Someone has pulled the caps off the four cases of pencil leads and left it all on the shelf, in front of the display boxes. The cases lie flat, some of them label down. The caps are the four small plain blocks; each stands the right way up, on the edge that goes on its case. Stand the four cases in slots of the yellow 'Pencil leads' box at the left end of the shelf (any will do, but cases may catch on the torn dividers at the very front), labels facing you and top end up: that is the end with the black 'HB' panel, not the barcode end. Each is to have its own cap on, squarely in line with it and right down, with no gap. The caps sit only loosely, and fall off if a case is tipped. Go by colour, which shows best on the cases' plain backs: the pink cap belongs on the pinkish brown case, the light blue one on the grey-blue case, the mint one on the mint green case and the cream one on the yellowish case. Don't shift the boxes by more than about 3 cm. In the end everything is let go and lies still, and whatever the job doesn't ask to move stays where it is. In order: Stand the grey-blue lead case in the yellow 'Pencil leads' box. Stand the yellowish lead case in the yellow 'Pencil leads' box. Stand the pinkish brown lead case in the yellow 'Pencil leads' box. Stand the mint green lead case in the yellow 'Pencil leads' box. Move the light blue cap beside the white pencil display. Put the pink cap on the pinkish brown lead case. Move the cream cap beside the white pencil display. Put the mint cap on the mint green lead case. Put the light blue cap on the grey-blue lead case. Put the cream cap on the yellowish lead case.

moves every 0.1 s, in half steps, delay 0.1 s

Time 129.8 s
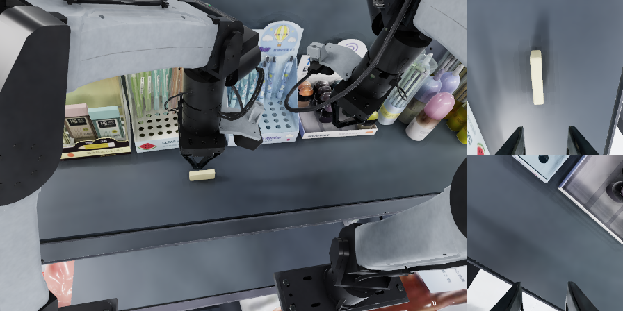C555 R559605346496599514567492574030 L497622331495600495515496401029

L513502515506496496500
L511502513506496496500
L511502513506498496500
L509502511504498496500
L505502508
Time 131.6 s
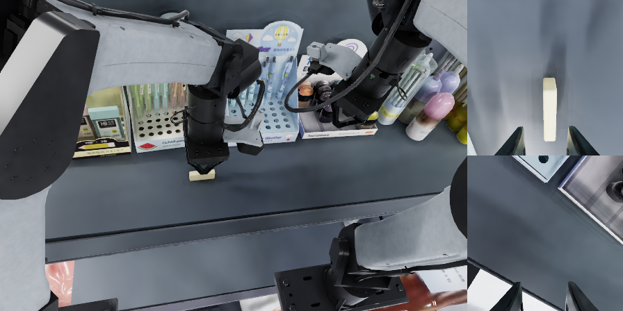C555 R559605346496599514567492574030 L500631333498600499517499401029

L496540494
L495528492
L493520491
L493514489
L491512487
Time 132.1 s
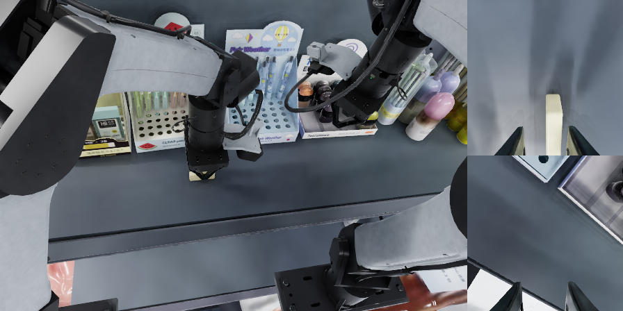C555 R559605346496599514567492574030 L500635334499600500517500401029

L491512487496500504500
L491512487496500504500
L493510489
L493508491
L496504496
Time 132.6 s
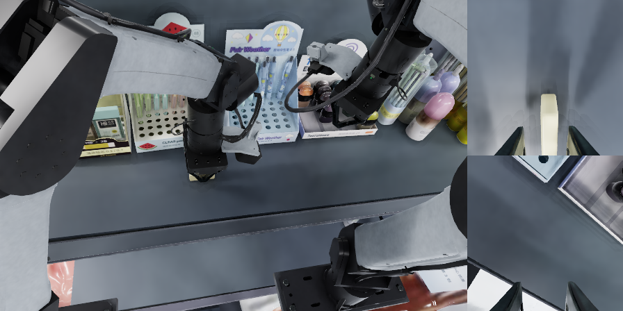C555 R559605346496599514567492574030 L500637333498600499517499401029

hold
hold
hold
L500500500500500502486
L500500500500500500486
L500498500500500500482
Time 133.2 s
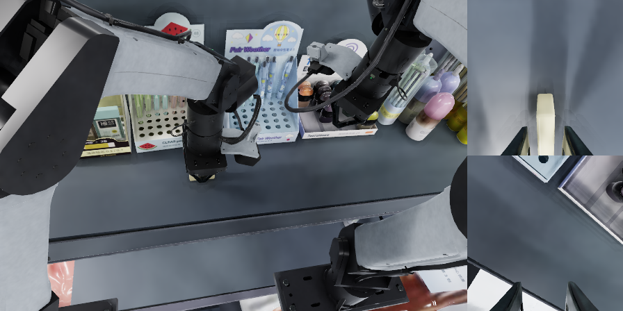C555 R559605346496599514567492574030 L499637332497600498517498401020

L500498502500500500490
hold
hold
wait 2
L494476496498502502500
L491456489496504506500
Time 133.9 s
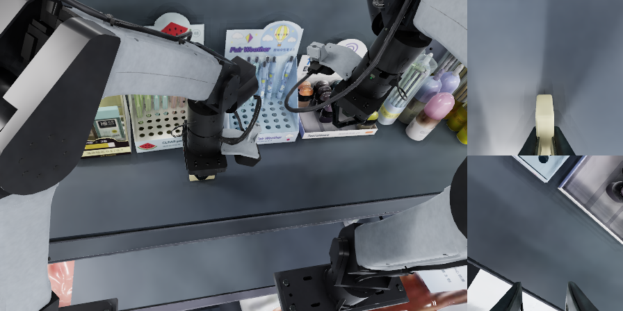C555 R559605346496599514567492574030 L499637332497600498517498401009

L482416499498508502500
L477380510504512498500
L431376510506514496500
L383386511506510496500
L345408504504508500500
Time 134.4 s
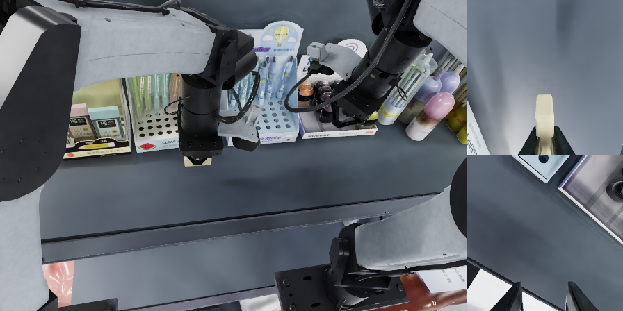C555 R559605346496599514567492574030 L495624334497600498514498401009

L334430495500508504500
L340442489500512504500
L344444489502512504500
L348442492504510502500
L354442494504508502500
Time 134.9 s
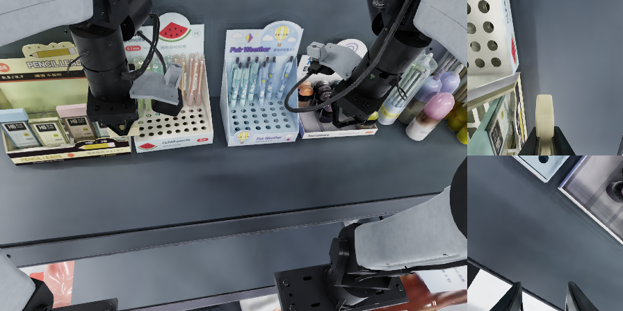C555 R559605346496599514567492574030 L463610337498600500518500402009

L374450500504506502500
L391452509508506503500
L416466517508508503500
L430482522506506502500
L446500524502506502500
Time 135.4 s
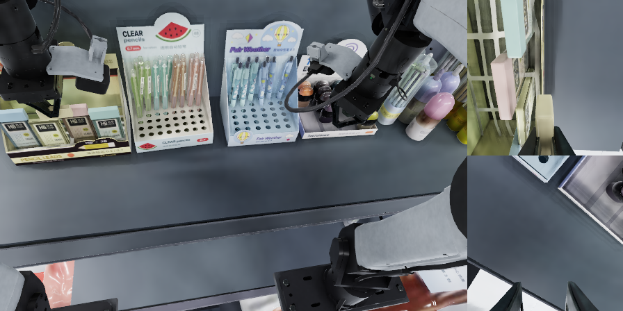C555 R559605346496599514567492574030 L439604339498600502521503402009

L456512525
L468518518502504500500
L477516516
L485512513506502500500
L492514505
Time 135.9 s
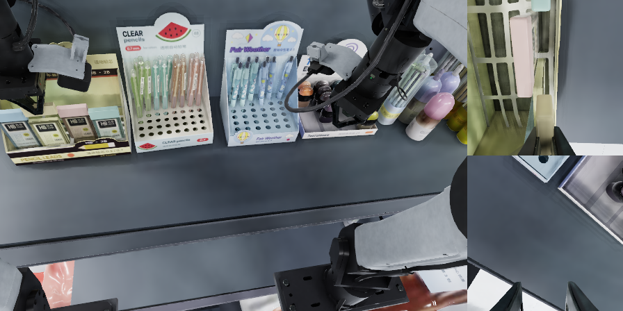C555 R559605346496599514567492574030 L432606342498600501521502402009

L494512502
L494510502
L494506502
L494506502
L496506500
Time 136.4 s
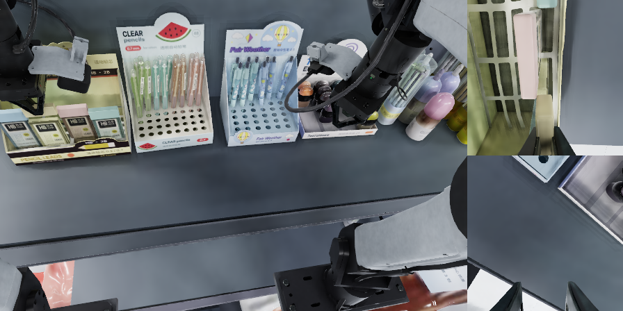C555 R559605346496599514567492574030 L432607342498600502520502402009

L496506500
L496504500
hold
hold
hold
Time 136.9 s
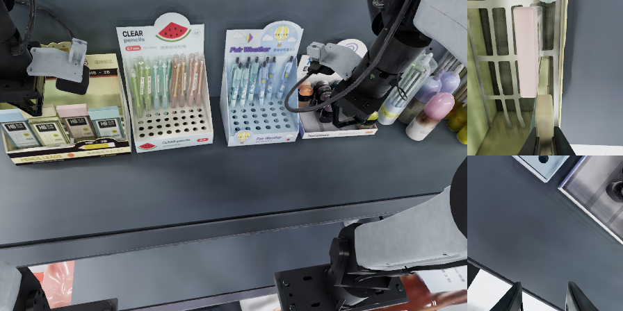C555 R559605346496599514567492574030 L431608342498600502520503402009

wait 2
L502502500
L502506502498498500500
L502508502496498500500
L502510502
L502512502494500500500
L502510502
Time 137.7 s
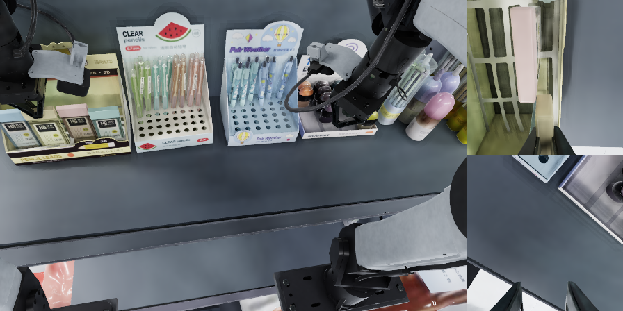C555 R559605346496599514567492574030 L431610342498600501520501402009

L502512502494500500500
L500510502
L502508502
hold
hold
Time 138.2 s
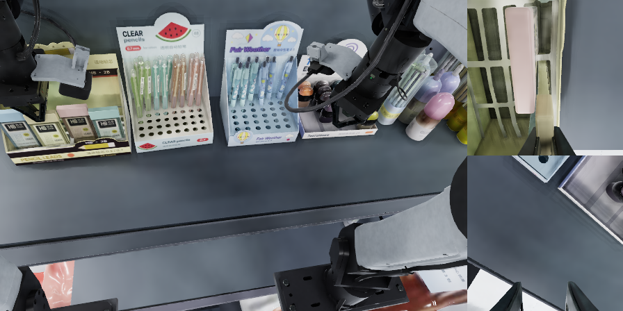C555 R559605346496599514567492574030 L431612342498600498520498402009

hold
L502500500
hold
L502500500498500500504
L500500500
L500498500500498500520
L500496502500498500518
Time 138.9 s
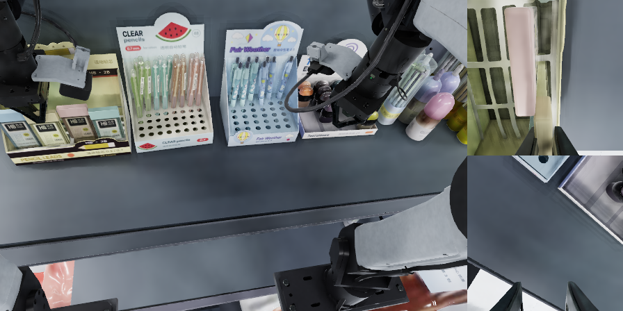C555 R559605346496599514567492574030 L431612342498600497520498402016

L500490502502498500510
L500484500
L500486500
L500486500
L500488500
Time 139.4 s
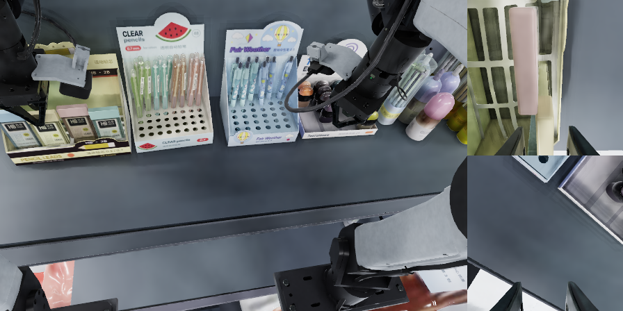C555 R559605346496599514567492574030 L431612342498600498520498402029

L500490500
L500490500
L500492498
L500492498
L500494498
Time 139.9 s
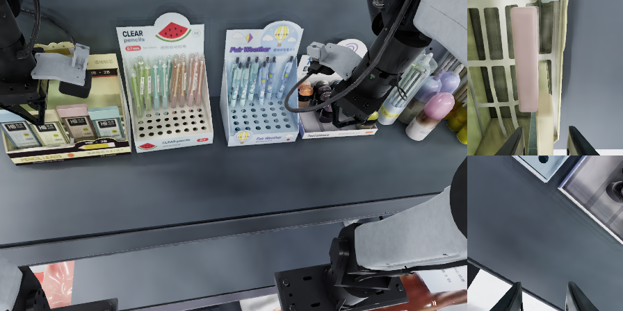C555 R559605346496599514567492574030 L431611342498600497521498402029

L500494500
L500494500
L500494502
L500496500
hold
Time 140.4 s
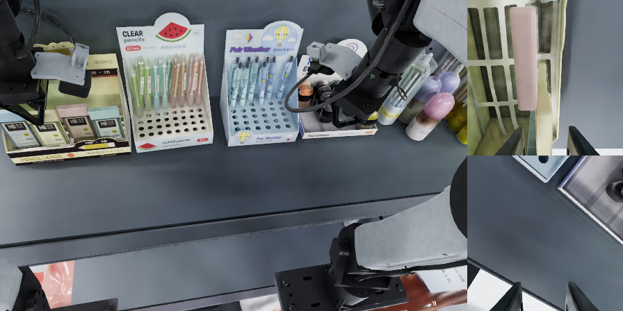C555 R559605346496599514567492574030 L431611342498600497521498402029

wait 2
L498476496498506502500
L495456494496510506500
L513432491499530514500
L529422484502548522500
L564418475502568530500
L582412475505578535500
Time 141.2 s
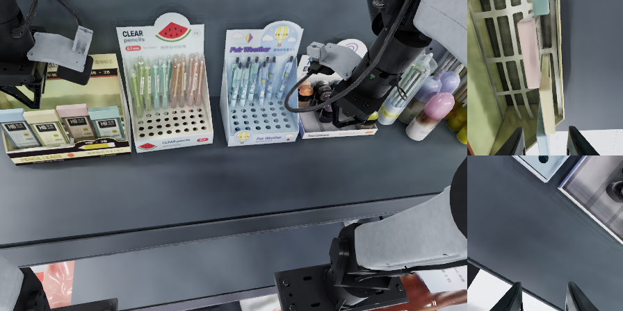C555 R559605346496599514567492574030 L435600343493600502507502400029

L578424480505572533500
L564438483504560530500
L537460489500542524500
L521476494498530520500
L504490496497516514500
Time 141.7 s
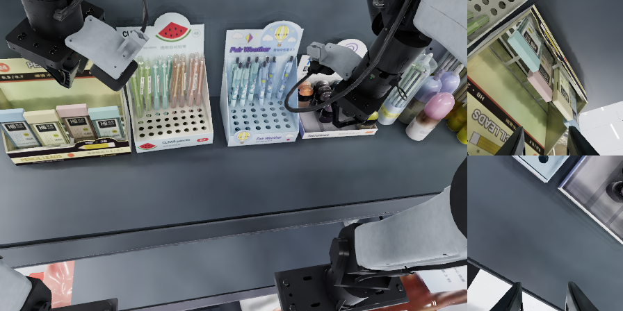C555 R559605346496599514567492574030 L452586340483598514465507407029

L496496500497510512500
L492500503497506508500
L494502504497504508500
L494504505498504506500
L494506505498502506500
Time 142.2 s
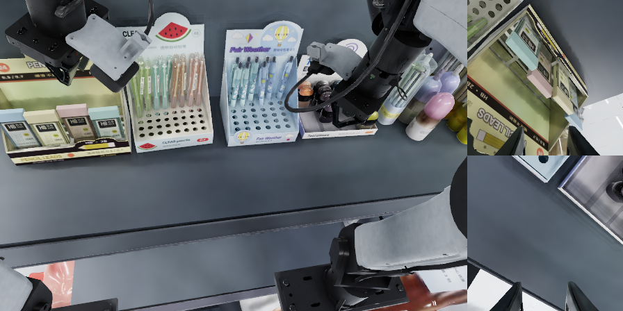C555 R559605346496599514567492574030 L452584339481597514461505408029

L496506506498502506500
L498506506
L500508504
L500508504
L500504502
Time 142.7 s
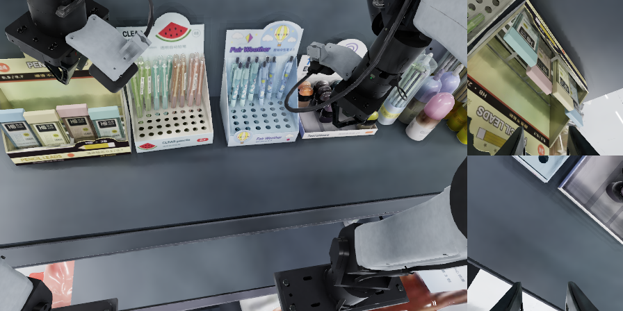C555 R559605346496599514567492574030 L452584340478597513460504408029

hold
hold
hold
hold
hold
